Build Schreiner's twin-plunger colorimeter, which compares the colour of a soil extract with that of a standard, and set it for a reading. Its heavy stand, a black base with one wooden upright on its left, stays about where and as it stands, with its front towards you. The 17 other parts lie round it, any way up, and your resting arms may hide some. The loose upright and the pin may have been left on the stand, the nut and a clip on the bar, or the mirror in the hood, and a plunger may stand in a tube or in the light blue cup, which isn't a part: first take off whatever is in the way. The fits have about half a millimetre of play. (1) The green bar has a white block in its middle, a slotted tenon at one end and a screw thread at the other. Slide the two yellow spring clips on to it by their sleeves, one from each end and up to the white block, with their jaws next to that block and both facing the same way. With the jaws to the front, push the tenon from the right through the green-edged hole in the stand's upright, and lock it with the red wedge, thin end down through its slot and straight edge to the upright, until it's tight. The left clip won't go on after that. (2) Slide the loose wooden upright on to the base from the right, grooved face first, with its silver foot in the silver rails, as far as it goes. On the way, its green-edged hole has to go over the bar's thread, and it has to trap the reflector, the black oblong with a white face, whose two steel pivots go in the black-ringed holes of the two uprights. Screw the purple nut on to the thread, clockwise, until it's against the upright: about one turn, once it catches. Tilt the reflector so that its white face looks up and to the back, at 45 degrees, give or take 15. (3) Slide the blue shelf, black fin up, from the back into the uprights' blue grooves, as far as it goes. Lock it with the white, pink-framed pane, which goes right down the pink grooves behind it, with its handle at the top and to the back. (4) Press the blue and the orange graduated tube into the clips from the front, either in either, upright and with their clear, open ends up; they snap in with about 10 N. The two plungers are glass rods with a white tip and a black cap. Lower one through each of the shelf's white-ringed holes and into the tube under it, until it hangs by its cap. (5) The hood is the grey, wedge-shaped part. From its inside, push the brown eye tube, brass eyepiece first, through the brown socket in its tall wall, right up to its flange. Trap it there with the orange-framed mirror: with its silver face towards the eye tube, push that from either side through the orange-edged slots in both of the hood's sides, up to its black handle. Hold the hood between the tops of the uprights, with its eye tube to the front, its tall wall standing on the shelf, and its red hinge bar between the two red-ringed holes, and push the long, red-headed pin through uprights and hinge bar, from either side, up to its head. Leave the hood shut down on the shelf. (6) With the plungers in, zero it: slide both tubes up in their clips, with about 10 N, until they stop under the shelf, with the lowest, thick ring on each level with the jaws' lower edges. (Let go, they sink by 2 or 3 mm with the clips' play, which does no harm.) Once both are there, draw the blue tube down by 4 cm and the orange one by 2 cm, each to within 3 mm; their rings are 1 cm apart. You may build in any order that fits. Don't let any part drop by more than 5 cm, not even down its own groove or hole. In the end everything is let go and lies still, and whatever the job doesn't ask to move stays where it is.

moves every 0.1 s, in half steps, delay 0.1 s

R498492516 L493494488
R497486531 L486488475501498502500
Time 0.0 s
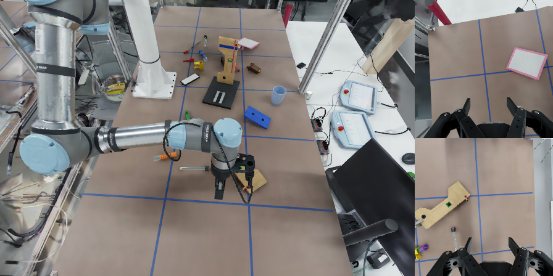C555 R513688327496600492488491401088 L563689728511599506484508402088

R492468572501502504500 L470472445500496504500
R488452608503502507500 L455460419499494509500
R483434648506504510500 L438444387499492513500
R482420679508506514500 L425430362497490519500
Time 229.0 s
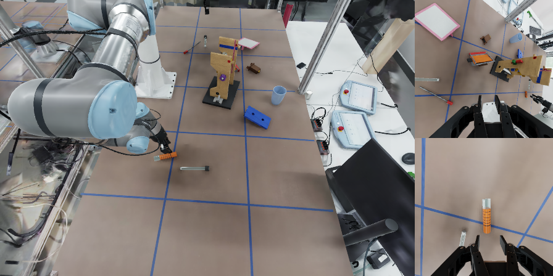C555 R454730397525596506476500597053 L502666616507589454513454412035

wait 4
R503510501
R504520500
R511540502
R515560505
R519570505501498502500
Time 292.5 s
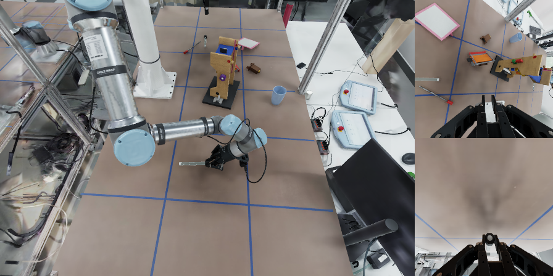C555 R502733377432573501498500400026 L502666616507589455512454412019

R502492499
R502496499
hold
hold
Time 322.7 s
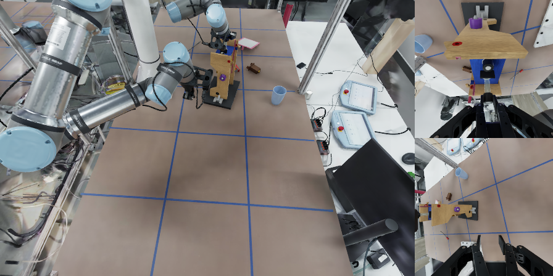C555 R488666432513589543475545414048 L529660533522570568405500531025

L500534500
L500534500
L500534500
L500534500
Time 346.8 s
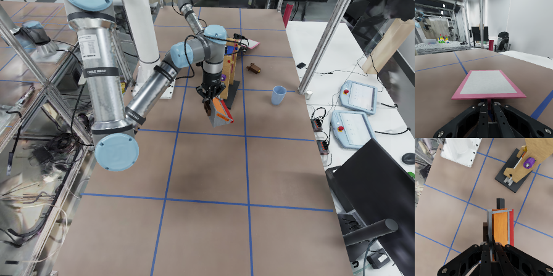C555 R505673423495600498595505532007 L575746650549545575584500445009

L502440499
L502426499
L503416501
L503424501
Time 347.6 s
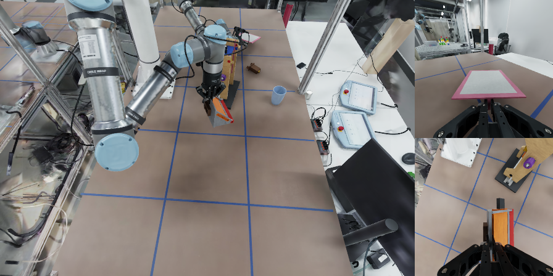C555 R505673423495600498595505532007 L575733649549545575584500445009

L504488500
L505492502
L503494503
L503494503
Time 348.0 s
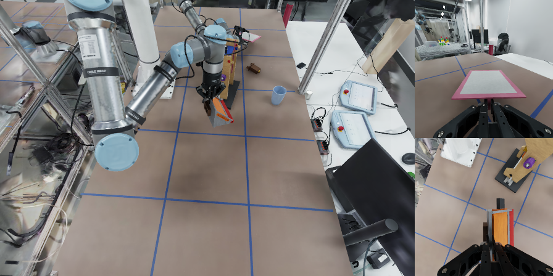C555 R505673423495600498595505532007 L575732649549545575584500445009

L503496501
hold
hold
hold
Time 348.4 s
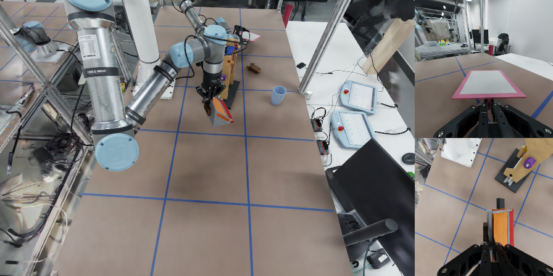C555 R505673423495600498595505532007 L575731650549545575584500445009

hold
L497490486
L495478472497498499492
L489450438492492497491
L484426410488488496491
L478400378480478493491
L476380357473472491491
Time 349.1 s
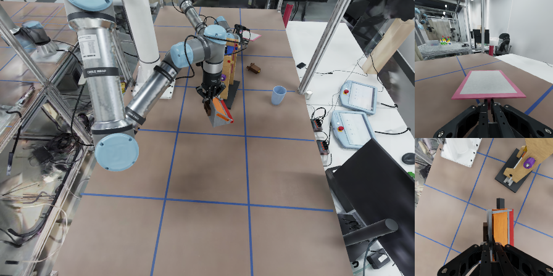C555 R505673423495600498595505532007 L574726644547547575585498448009

L473368343465464488491
L473362337460458486491
L475362336455454483491
L477364337451450480491
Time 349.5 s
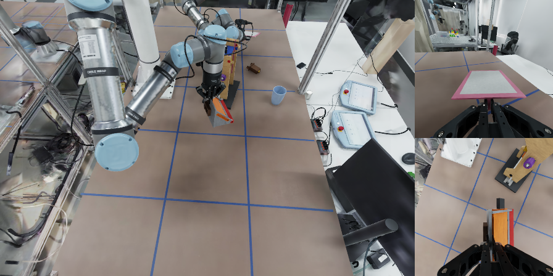C555 R505673423495600498595505532007 L571711626539555574591488461009

L482366339447446480491
L487366340444442479491
L493368340443440480491
L498368340443440480491
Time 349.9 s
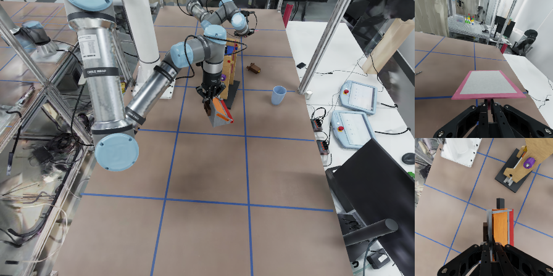C555 R505673423495600498595505532007 L569695606528567568596475486009

L502370340443440480491
L506370341443440480491
L510370339443440480491
L515368340443440480491
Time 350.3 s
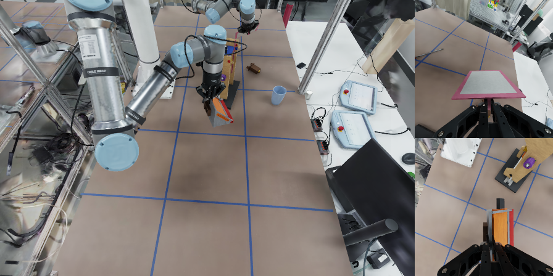C555 R505673423495600498595505532007 L569680587519580556593467517009

L518368338445442481491
L520368337445442481491
L521366335445444481491
L521366335447444480491
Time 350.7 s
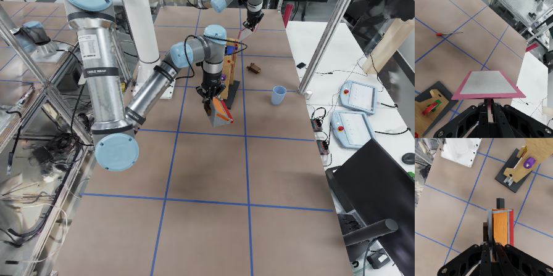C555 R505673423495600498595505532007 L571664568514590540582467546009

L519366336448446482491
L516366339450448483491
L508366340450448483491
L501366338450448483491
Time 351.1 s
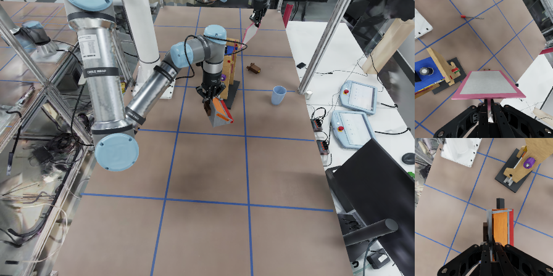C555 R505673423495600498595505532007 L573649548514596523566473570009

L483370346452450482491
L466376352453452484491
L436392375457456484492
L411406393461460487492
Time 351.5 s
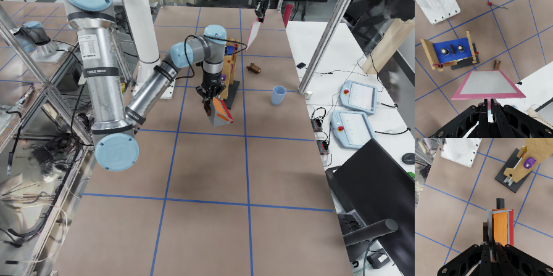C555 R505673423495600498595505532007 L572633530518598507548485587009

L381430422468468489491
L360452445473474491491
L364470470483482494492
L370486486490490497492
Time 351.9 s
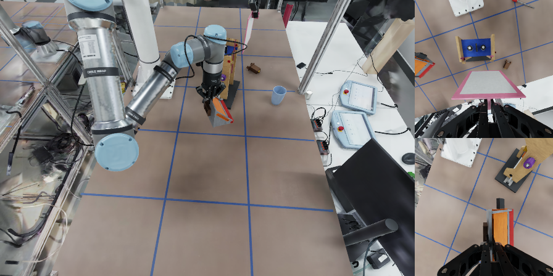C555 R505673423495600498595505532007 L560623520523597496534496594009

L394496498496494500491
L411500503
L439502503
L460504503
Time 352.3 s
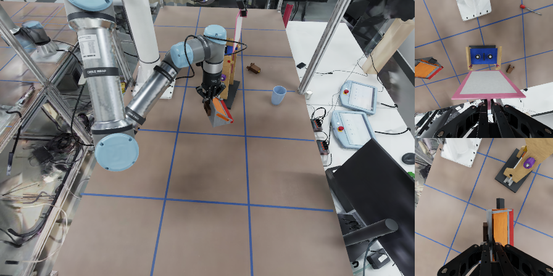C555 R505673423495600498595505532007 L547622519524597494531498595009

L477504501
L487504501
L493504498
L496504500
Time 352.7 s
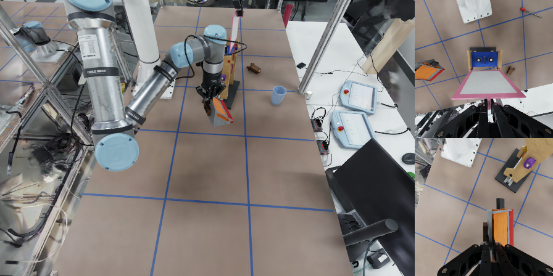C555 R505673423495600498595505532007 L543622519524597494531499595009

L497504499
L499504498
hold
hold
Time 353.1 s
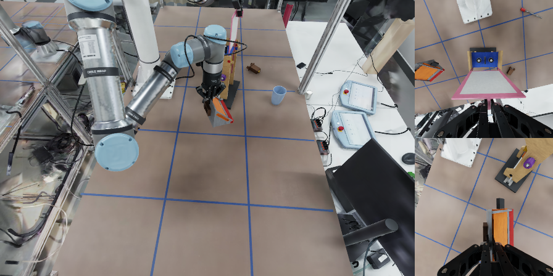C555 R505673423495600498595505532007 L543622519524597494531499595009

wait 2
L501506502
L501512502
L501514502
L501514502
L501512502
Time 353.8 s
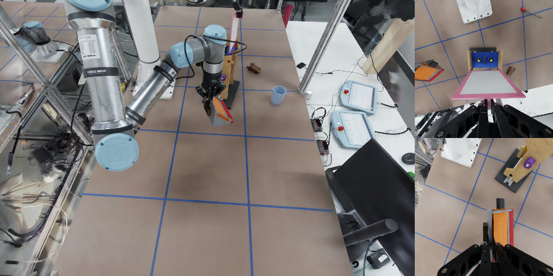C555 R505673423495600498595505532007 L543624519524597494531498595009

L498512501
L498510501
L498510501
L500514500
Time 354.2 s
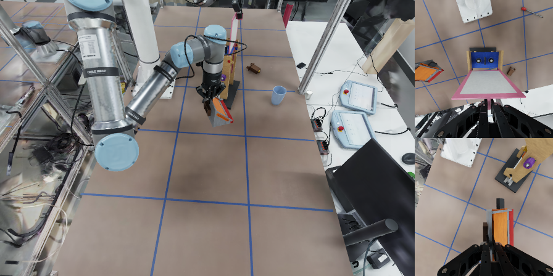C555 R505673423495600498595505532007 L543625519524597494531498595009

L500516500
L500522500
L500526500
L498528501
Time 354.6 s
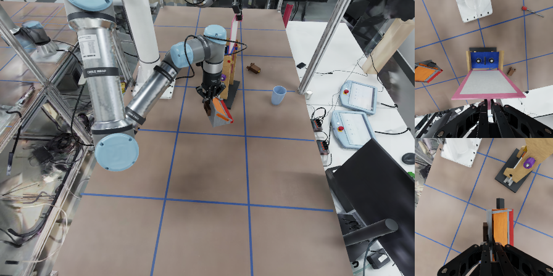C555 R505673423495600498595505532007 L543627519524597494531498595009

L498530501
L498530501
L498530501
L500528500
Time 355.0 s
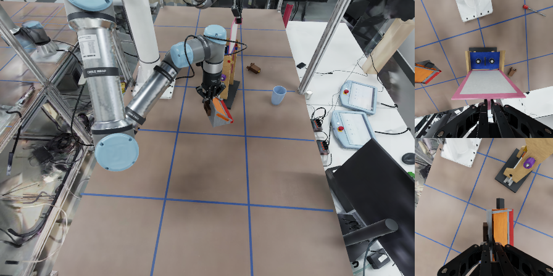C555 R505673423495600498595505532007 L543631519524597494531498595009

L500528500
L500522500
L500518500
L498514501
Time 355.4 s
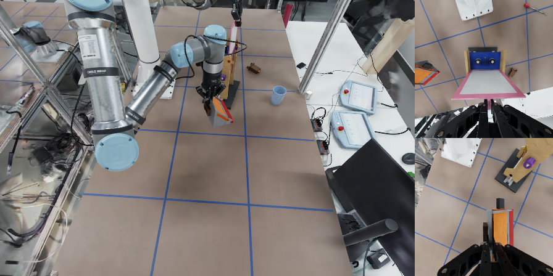C555 R505673423495600498595505532007 L543634519524597494531498595009

L498512501
L498510501
L498510501
L500516500
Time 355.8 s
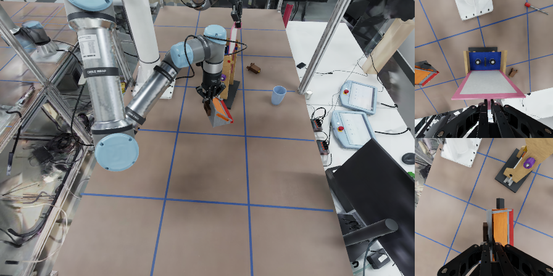C555 R505673423495600498595505532007 L543636519524597494531498595009

L500520500
L500524500
L500528500
L500530500
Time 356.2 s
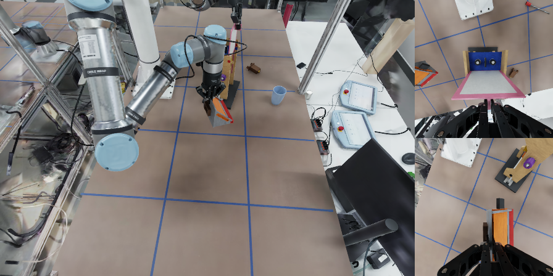C555 R505673423495600498595505532007 L543638519524597494531498595009

L500532500
L498532501
L500500500
L500500500500500500491
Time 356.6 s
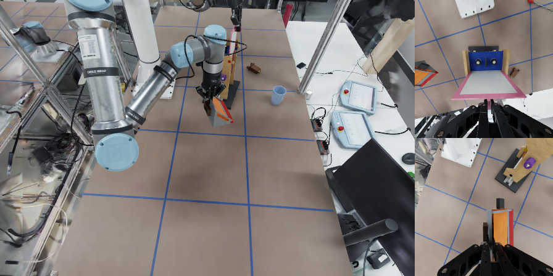C555 R505673423495600498595505532007 L543640518525597493531499595009

L499496503
L499494503
L499492503
L499492503
L501492502
L501492502
L500492500
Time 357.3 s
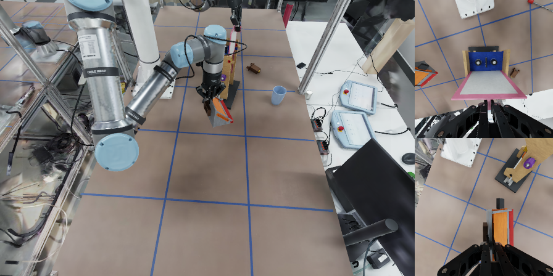C555 R505673423495600498595505532007 L543640519525597493531499595009

L502494499
L502496499
L502500499
L502504499
L502508499
L502516499
L502522499
L500530500
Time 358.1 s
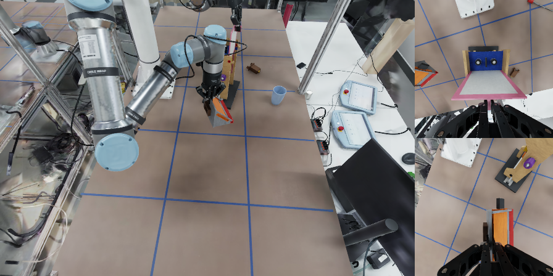C555 R505673423495600498595505532007 L543640518525597493531499595009

L500500500
L500500500
L499498503
L499496503
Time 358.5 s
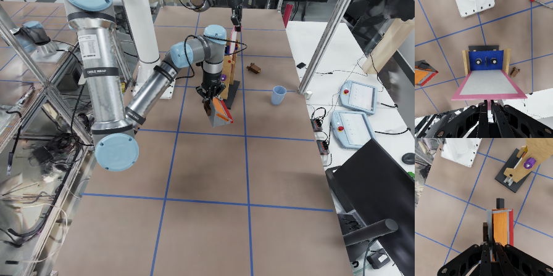C555 R505673423495600498595505532007 L543640518525596492531500595009

hold
hold
hold
hold
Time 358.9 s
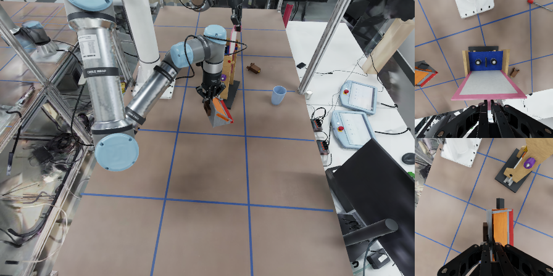C555 R505673423495600498595505532007 L543640519525597493531499595009

hold
L499494498
L499490498
L499490498
L499492498
L499494498
hold
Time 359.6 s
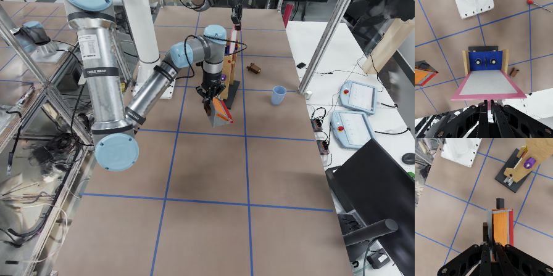C555 R505673423495600498595505532007 L543639519525597493531499595009

hold
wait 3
L501502502497502499491
L500502504495502498491
L500506504
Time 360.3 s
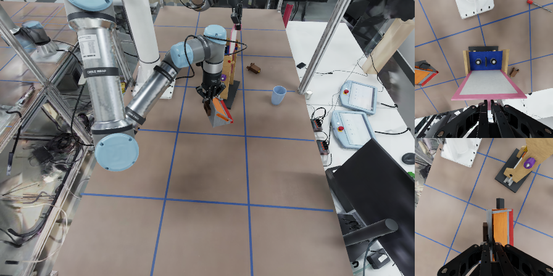C555 R505673423495600498595505532007 L543638518525597493531499595009

L501510504
L501512504
L501516504
L501518504
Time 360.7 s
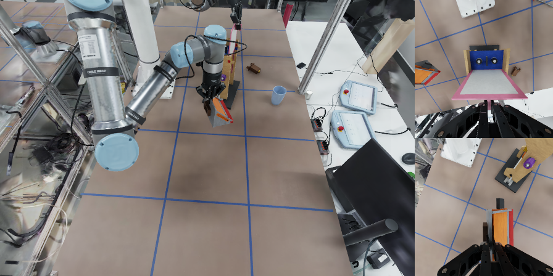C555 R505673423495600498595505532007 L543638518526596490532501595009

L500500500
L500500500500500500491
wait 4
L498502501
L498504501
L499506503
L501506502
L501508502
L503510501
L502510499
L502510499
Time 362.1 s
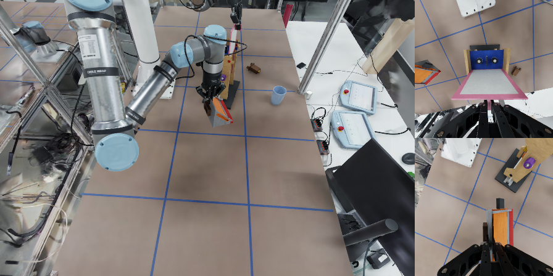C555 R505673423495600498595505532007 L543638518526596489532502595009

L501512497
L499512498
L497512499
L494510500
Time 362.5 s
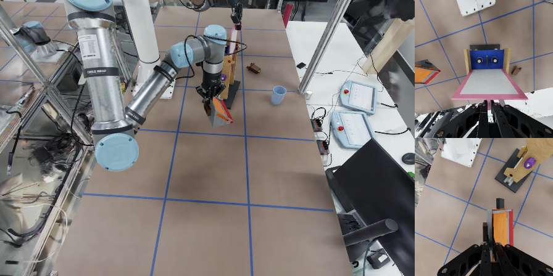C555 R505673423495600498595505532007 L544638518527596489532502595009

L494510502
L493510505
L495510504
L498510505
L500510504
L501510504
L501510502
L502510499
L499510498
L497510499
L496510500
L494508500
